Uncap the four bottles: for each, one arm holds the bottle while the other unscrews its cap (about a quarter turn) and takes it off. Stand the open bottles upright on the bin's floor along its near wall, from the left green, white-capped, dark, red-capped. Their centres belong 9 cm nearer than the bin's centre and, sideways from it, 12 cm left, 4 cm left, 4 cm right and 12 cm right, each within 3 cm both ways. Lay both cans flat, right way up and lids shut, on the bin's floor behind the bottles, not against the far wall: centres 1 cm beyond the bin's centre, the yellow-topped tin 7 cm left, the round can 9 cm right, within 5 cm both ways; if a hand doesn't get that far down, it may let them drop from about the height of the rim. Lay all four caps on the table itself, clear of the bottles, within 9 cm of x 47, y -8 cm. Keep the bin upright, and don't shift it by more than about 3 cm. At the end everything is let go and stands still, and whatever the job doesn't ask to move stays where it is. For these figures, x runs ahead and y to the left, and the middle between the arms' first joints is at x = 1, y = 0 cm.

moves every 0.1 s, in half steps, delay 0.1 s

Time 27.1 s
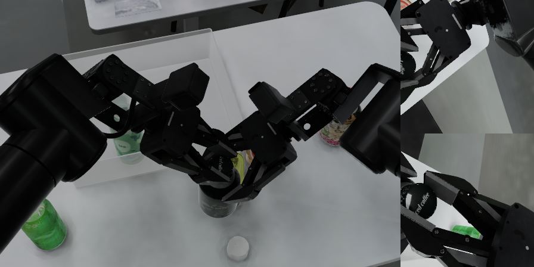C559 R508679332424550459453500588065e597631285 L514667333574564479473500404037e442617265

L500502498500500500486
L500502498500500500486
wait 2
R498500500500510500490 L502502500500490500490
R498500501500518500490 L502502500500482500490
R500498500500528500490 L502500499500472500490
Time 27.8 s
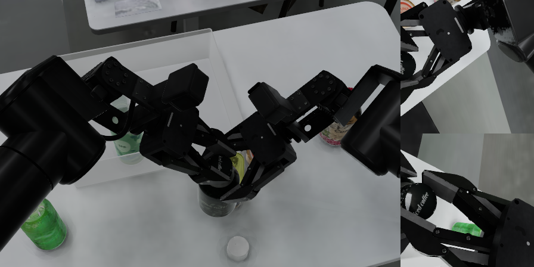C559 R508679333421550464459500591065e601631283 L514667334575565484479500402037e438618263

R500498500500536500490 L502500499498464500490
R503496497500536502490 L503500495499464498490
R503498497500536502490 L503502495500464498490
R503500497500538500490 L503502495498464500490
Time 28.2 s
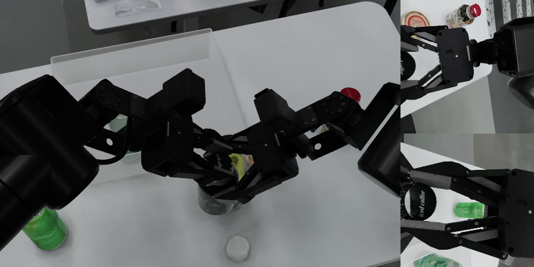C559 R508679335414550488486500599065e610632277 L514667335576564507508501400037e430620257

R503500495500538500490 L501502494498464500490
R503498495500536500490 L503502495498464500490
R503500495500536500490 L501502494498462500490
R503500497500538500490 L501502496499462498490
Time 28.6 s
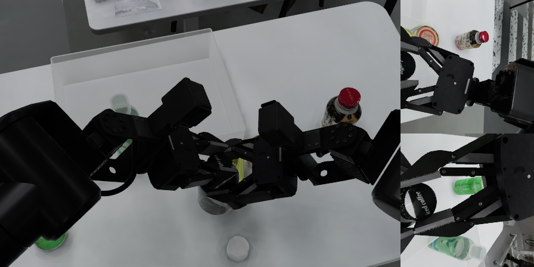C559 R508679336415550514516500599065e617633270 L514666336571565529537501407037e426625252

R501500496500536502490 L501504494499464498490
R501500494500528502490 L501506494498470500490
R501498496500522500490 L499506494496478499490
R499496498500510500490e496516485 L499496496496488499490
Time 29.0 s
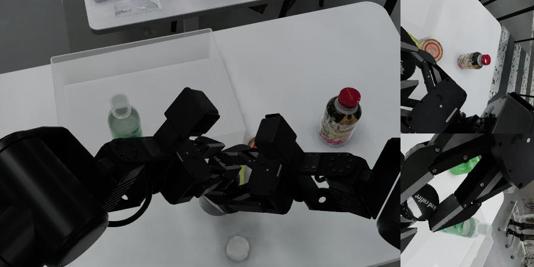C559 R508679336420551531536500593065e619635266 L514666336564564543555501416037e427630249

R497494497e496512491 L499488498
R498496500 L500484498
L502482499
L502488500
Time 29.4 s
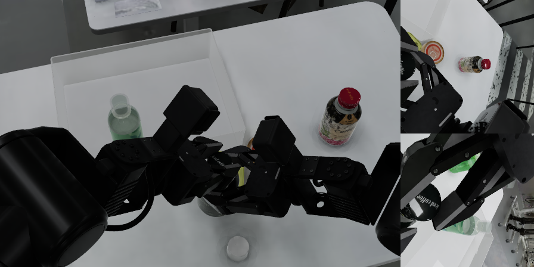C559 R508679335420550533538501592065e619637264 L514664336562565544558500419037e428630248

L502488500
L502486499
L502482500
L502484500
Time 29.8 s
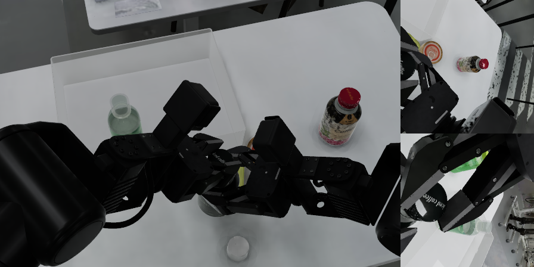C559 R508679335420550533539500592065e619637264 L514662335562565544558500419037e428630249

L501490502
L500494502
L500496502
L499496504
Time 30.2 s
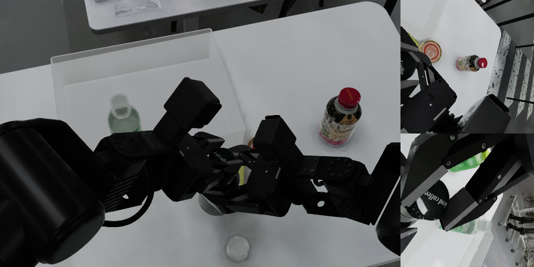C559 R508678335420550533539500592065e619637264 L514661335563565544558499418037e428629249

L499496504
L499496504
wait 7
R496498507500504500490 L493496494
R493498513500506500490 L488494491
R483492529500514502490 L470486480
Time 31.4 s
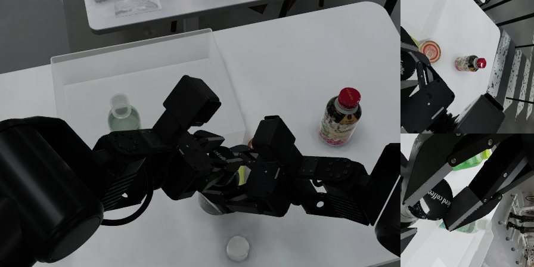C559 R508679336421551535540500592065e617638265 L513659335563564544558500418037e426629248

R478486546500520500490 L460480472
R468482556500524502490 L452480470
R462478563501528502490 L452484468
R460478562501528502490 L460510470
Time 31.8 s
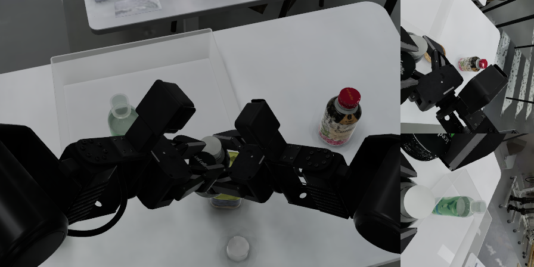C559 R504677345428551547554499584065e610641267 L506655330563564544558500418037e421628244

R458476562500526502490 L470530472
R460478562500528502490 L479556474500498500490
R458474564501528504490 L485572476
R456478561499526504490 L490580475
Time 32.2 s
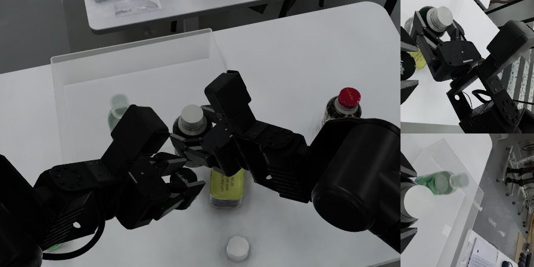C559 R497674360441550563572499569065e594645272 L500663325562563546559501419037e416630236

R458478562500526502490 L490578475498498501490
R461480558500526502490 L487580476
R462484555500526502490 L488580474496496501490
R467504541500520502490 L488580474
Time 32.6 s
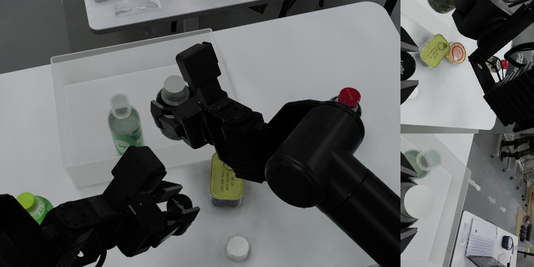C559 R491672372455551573585499553065e580645275 L498677322561564547560500420037e415634229

R472518530501512502490 L487580476
R487546513500506500490e484494506 L492580482498498500490e511528472
R493562502e497496503 L499576487e520532478
R504572501 L519570498
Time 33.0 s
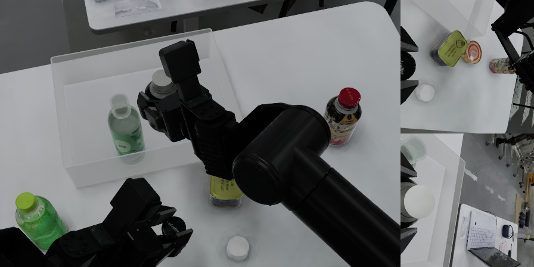C559 R487678376458549576587501548065e572644276 L496690320560564548561501421037e416637225

R508572502 L527566509
R503570497 L536564515
R498566493 L535564517
R499552496e493496504 L533562516
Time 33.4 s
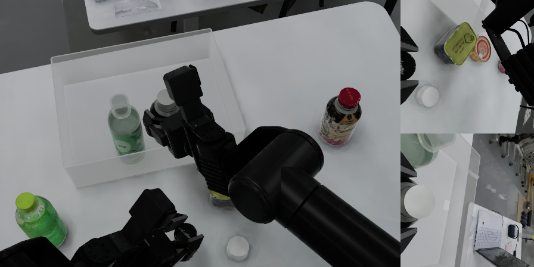C559 R488693376458549576588500548065e571645275 L502704323561564548562500421037e424644227

R497542495e496492507 L527562515
R503520503 L518552509
R505506505 L514544503
R499500504500500500514 L506528499
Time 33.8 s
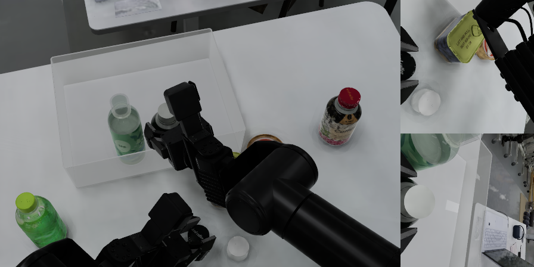C559 R488699375458550576588500548065e570645275 L506713326561564548562500421037e430647230

R499500504500500500510 L505518495
R500500502500500500507 L501510496500500502516
R502504499e504494509 L503506495500500502516
R502504499e504494509 L503504495500500500512
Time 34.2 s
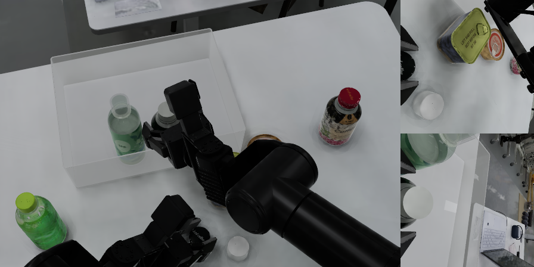C559 R487698375458549576588501548074e570644275 L506716326560564548562500422043e432647231

R505504503 L503502495
R506504501 L503502497
R504506501 L503502497
R504506499 L503502497
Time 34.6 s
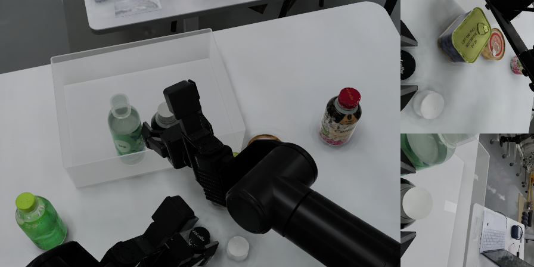C559 R487698376458549576588500548074e571644276 L506716326560564548562500422050e432648231

R505500495 L501502496
R506492491 L501502496
R515482481 L499494494
R521474474 L498488493
R529468464 L493476494500498500500
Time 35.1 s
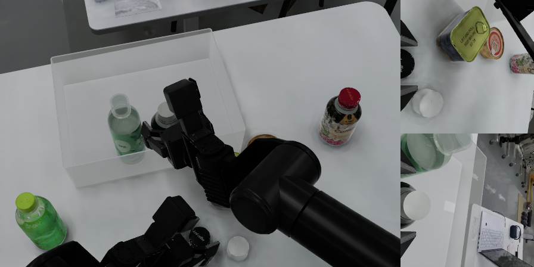C559 R488694373458549576588500548074e575644276 L507715326560564548562500422050e432647230

R534468455e566502491 L491468494500494500500
R539472456e568500492 L498470500500484498507
R545476459 L503476503502476499507
R555478470 L517486506503470497512
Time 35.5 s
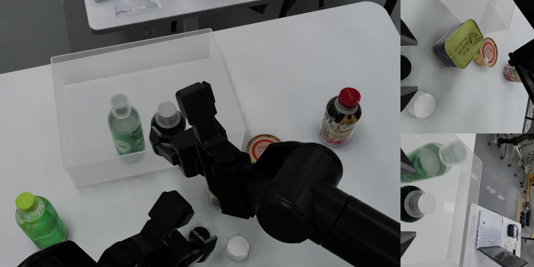C559 R493685365458549576588501548074e586645274 L505710327555564553569501428054e431648228

R562480480 L526492510501466494509
R570480490 L529496509501464494512
R572482493 L528496511503462497508e565538477
R573482495 L528498511501464496512e571536478
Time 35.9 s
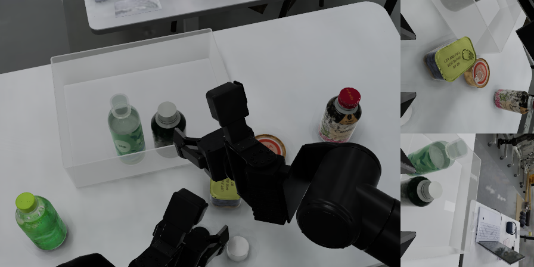C559 R506678361457549576587501549074e600643271 L508707331537561570588502452069e440654224

R573482495 L530496511501464494509
R573482495 L523498514503462497512
R572482493 L526500512503462497508
R567484494 L522500510503470497510
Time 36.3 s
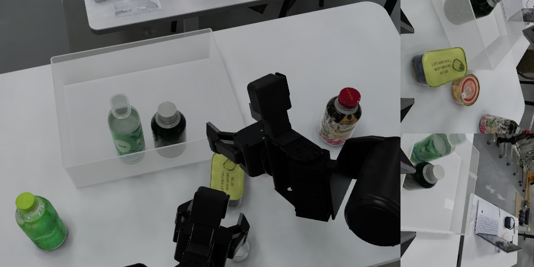C559 R517673360457549576587501548074e610640269 L512706334520559578597501475081e453659222

R559488496 L519502505500480498507e528500511
R548492495e531490483 L511502505500484500500e510496517
R530500497e515498487 L507498506502492500500
R522502495 L508498502
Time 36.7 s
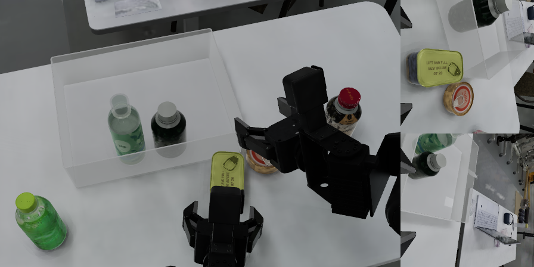C559 R527669359458549576588500548074e618636266 L515706336508558581600500490089e460660223

R522500495 L504502499500496500500
R525498498 L504500499e490494516
R521500497 L504500499500496500500e483492519
R519500496 L497500503
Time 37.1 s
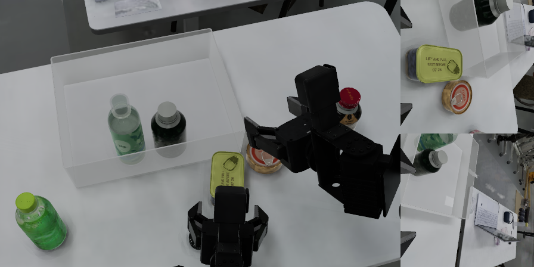C559 R531668359458549576588500548074e621635264 L516706336506558581600499493089e460659225

R515502497
R515502499
R515502497
R515500497 Le482492516
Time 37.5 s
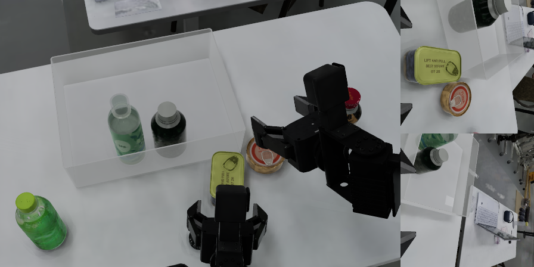C559 R533667359458549576588500548074e623634264 L516706336505558581600500493089e459659226

R511504498 Le482492516
R506506499 L495500503
R504506499
R504506499
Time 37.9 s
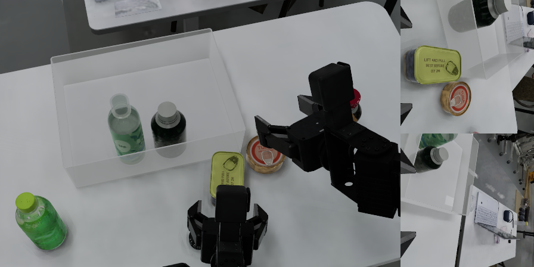C559 R534667358458550576588500548074e624633263 L516706336505558581600500493089e457658228

R504506499
R504506499
R504506499
R502504499
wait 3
L502506509
L502512519
L504520536
L507528547
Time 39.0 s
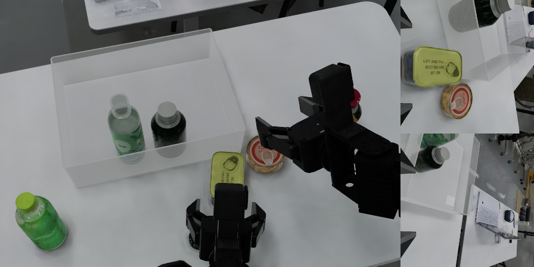C559 R534667358458550576588500548074e624633263 L516709340506558581600500493089e459657231

L505528547502498500494e524480547
L506526545502500500494e522478546
L502516533501502502481
L504508519500500500484
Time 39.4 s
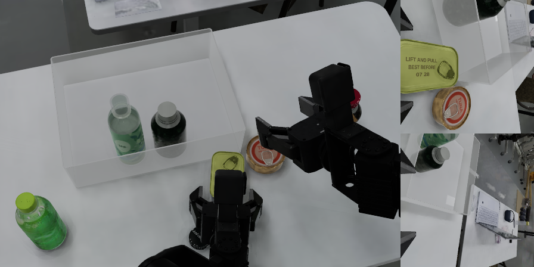C559 R534667358458550576588500548074e624633263 L516714347505557582600500494082e463654237

L504502507500500500465
L503498503500500500473
L504496501500500500483
L504498501500500500485
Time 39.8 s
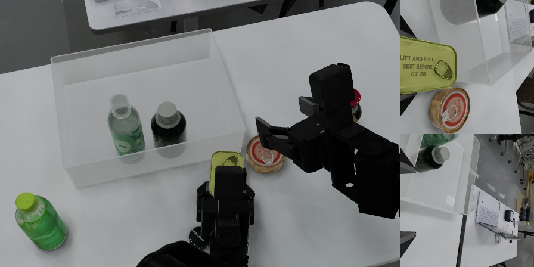C559 R534667358458550576588500548074e624633263 L516715349505558582600500494060e464653239

L504498501500500500485
L504496501500500500484
L504496501
L504498501
L504490501
L504482501
L503458495500498498490e471492507
L500440490e461492507
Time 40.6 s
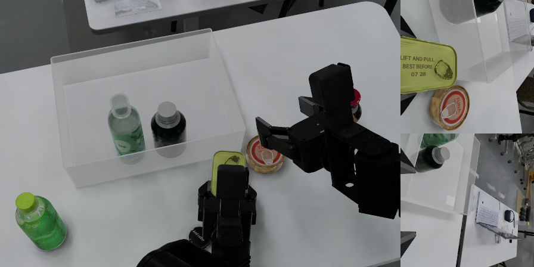C559 R534667358458550576588500548074e624633263 L517714348505559581600500494061e463653239

L504414483504498501490
L505400472504494501490
L505400472502492499490
L505408472503492497490
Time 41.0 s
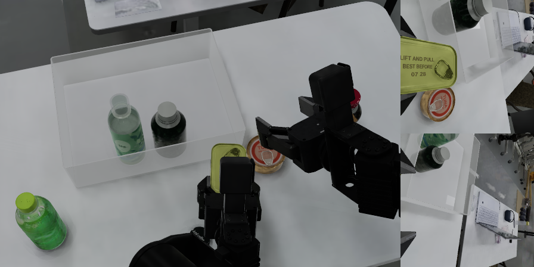C559 R534667358458550576588500548074e624633263 L516698343501558581600501498061e456652239

L503434495503496497490
L503458513500498498490e494482525
L500478527e496478532
L501490529
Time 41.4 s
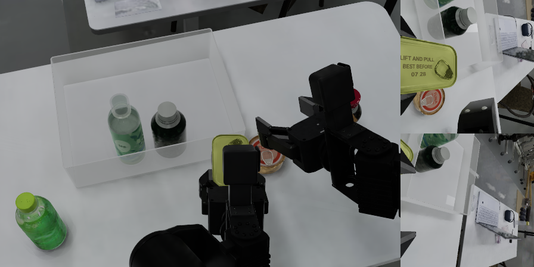C559 R534667358458550576588500548074e624633263 L517687342499558581600500501061e454651240

L501500521
L506498518
L504494517
L503492511e496486517
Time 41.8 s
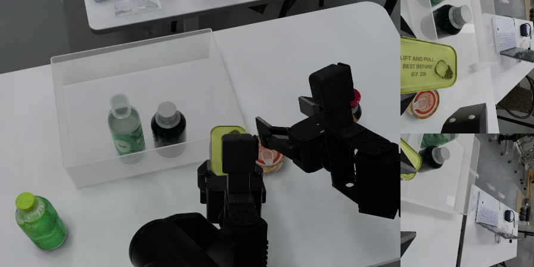C559 R534667358458550576588500548074e624633263 L516688346499558581600501501061e455649243

L503494513e493484521
L500498516
L499498514
L504494507
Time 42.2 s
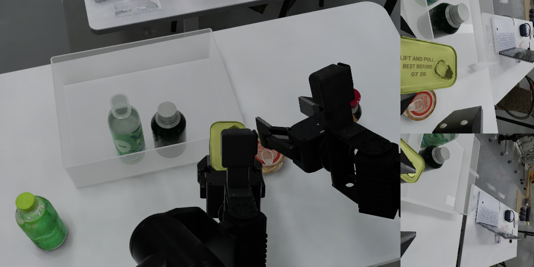C559 R534667358458550576588500548074e624633263 L516688348498558581600501502061e454647246

L507492504
L506492501
L506492501
L505492503
L505492503
L506494501
L506494501
L504494501
L504494501
L506494501
L506494501
L504494501
L504482501
L504470501
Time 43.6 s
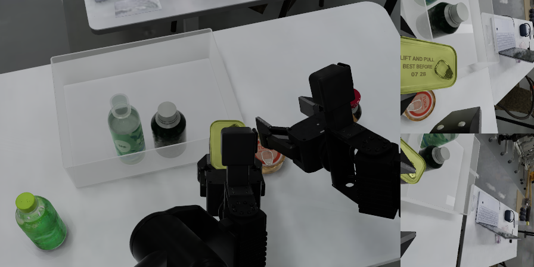C559 R534667358458550576588500548074e624633263 L516688349498558581600501502061e454647246

L494450509
L485438513
L470436522504502499490
L458442527504504499490e454466522
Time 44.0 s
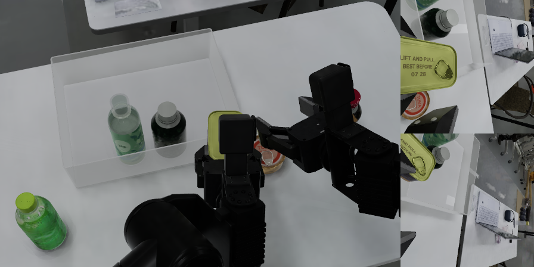C559 R534667358458550576588500548074e624633263 L514679350500558581600500500061e450644248

L445452532502504500490e448462520
L442456535504506501490
L443462533502506499490
L439462532502506500490
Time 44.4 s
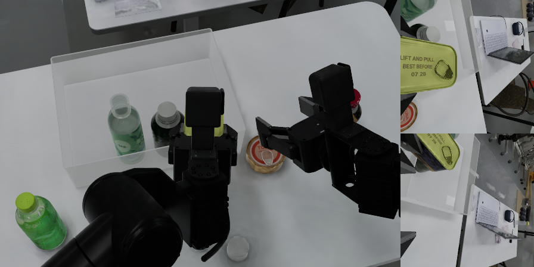C559 R534667358458550576588500548074e624633263 L503672355504558581600500496061e441638251

L440460535
L440460535502504500490
L441462533502506499490
L436464534502504500490
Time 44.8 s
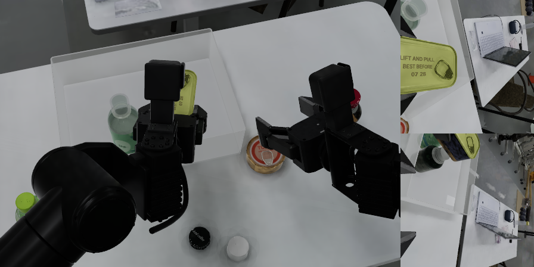C559 R534667358458550576588500548074e624633263 L493667361507558581600500492061e435633252

L436472534502504500490
L436476534502506500490
L432486535502504500490
L431492537502504500490
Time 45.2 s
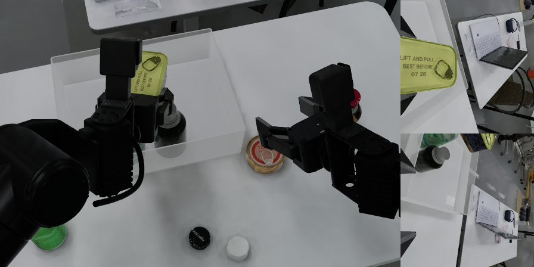C559 R534667358458550576588500548074e624633263 L481664367511558580599500487061e429627252

L434498535502504500490
L432498535502504500490
L434500533502504500490
L432500535501504502490
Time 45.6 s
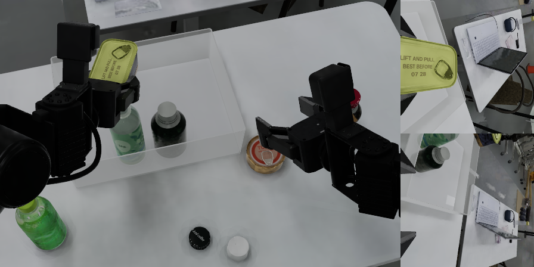C559 R534667358458550576588500548074e624633263 L468665373515558580598499482061e425622253

L436500534501504502490
L436498536502504500490
L445510530502504500490
L455520524502504500490
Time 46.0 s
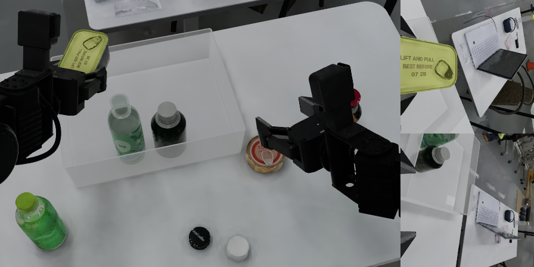C559 R534667358458550576588500548074e624633263 L453667380518558580598500478061e425619255

R502508500 L480540514500506500490
R504514501 L489550510502506500490
R510532500500498500506 L503562505500506500490
R515546499500498500506 L506572501498506500490
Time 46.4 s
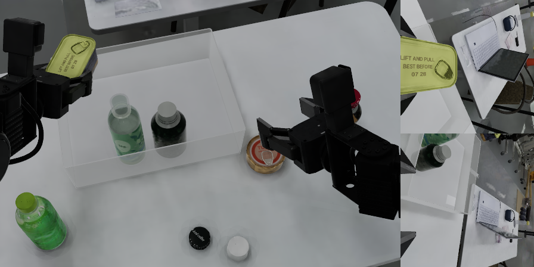C559 R535669359458550576587500549075e624633263 L449675382521557579597500474061e428620256

R519562496498498500510 L509570504
R515568496498496500507 L507568506500504500490
R515574496498496500510 L510558509
R511574497498496500507 L508550508
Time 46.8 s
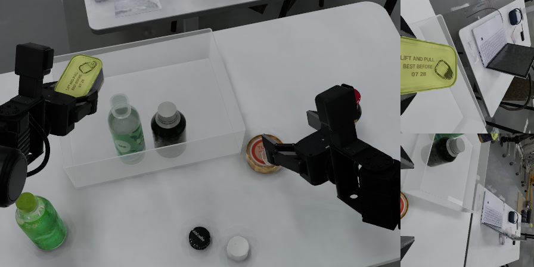C559 R539681359456550575586500551085e624635260 L449688383524557578596500471061e436623259

R507574496498498500510 L510532509
R503572495500498502507 L509520506
R499544494500498502505 L506504508
R499542494498498500507 L505498505
